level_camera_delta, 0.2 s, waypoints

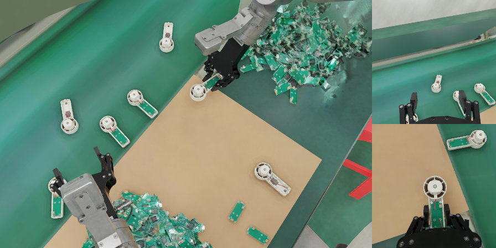R 65 730 416, -45 82 -35, -62 0 79, 26. L -191 589 163, -51 24 82, 85 2 52, 71. Camera 804, 0 92 38, 100 0 0

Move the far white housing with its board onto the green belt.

R471500507500518500488
